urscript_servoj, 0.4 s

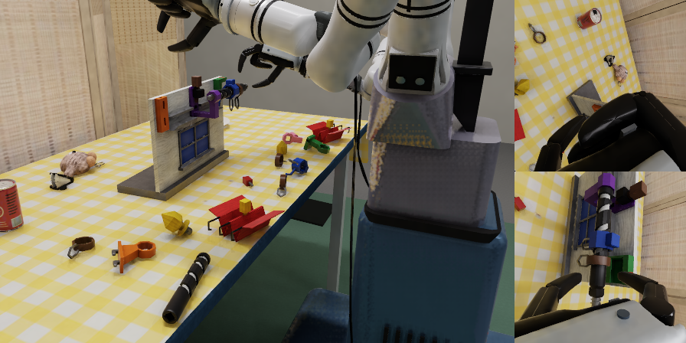R joints 20 -100 14 -99 -88 82 -35, 402 -132 218, 55 55 -63, 71 8 70, 42, tips -7 68 134, -6 131 141, -14 89 85, -32 88 81, -51 93 79. L joints 1 -63 -26 -131 95 71 63, 364 265 338, 66 -14 -73, 66 -36 66, 31, tips 13 69 134, 15 122 140, 20 86 84, 37 87 77, 55 94 73. Camera -49 878 391, 36 -86 -35, -92 -39 0
servoj([0.3503, -1.7375, 0.2526, -1.7262, -1.5354, 1.4326, -0.6116]) # right
rq_move(152) # right
set_thumb([-0.007, 0.068, 0.134]) # right
set_index([-0.006, 0.131, 0.141]) # right
set_middle([-0.014, 0.089, 0.085]) # right
set_ring([-0.032, 0.088, 0.081]) # right
set_little([-0.051, 0.093, 0.079]) # right
servoj([0.0258, -1.0971, -0.4471, -2.2820, 1.6605, 1.2445, 1.1078]) # left
rq_move(180) # left
set_thumb([0.013, 0.069, 0.134]) # left
set_index([0.015, 0.122, 0.140]) # left
set_middle([0.020, 0.086, 0.084]) # left
set_ring([0.037, 0.087, 0.077]) # left
set_little([0.055, 0.094, 0.073]) # left

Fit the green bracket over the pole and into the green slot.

servoj([0.2869, -1.7328, 0.1758, -1.7318, -1.5820, 1.4586, -0.7394]) # right
rq_move(133) # right
set_thumb([-0.007, 0.069, 0.134]) # right
rq_move(173) # left
